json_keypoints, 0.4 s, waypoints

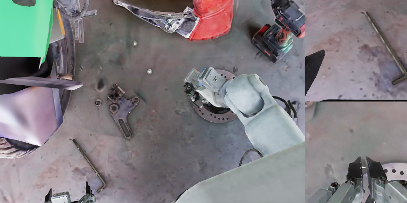R 360 -138 58, 38 28 -88, 59 -81 0, 7. L 211 283 101, 70 -11 -71, -15 -99 0, 100. Camera 117 67 1201, 21 -8 -97, -35 -94 0
{"right": {"points": [314.4, -171.6, 163.5, 352.3, -126.8, 57.9, 368.3, -148.7, 57.9]}, "left": {"points": [126.9, 296.3, 186.3, 201.5, 223.6, 101.7, 219.7, 342.6, 101.1]}}

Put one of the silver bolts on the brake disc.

{"right": {"points": [306.7, -204.7, 157.3, 346.7, -162.7, 51.8, 358.5, -178.8, 51.7]}, "left": {"points": [127.0, 296.3, 186.3, 201.6, 223.0, 101.7, 219.9, 343.1, 101.1]}}
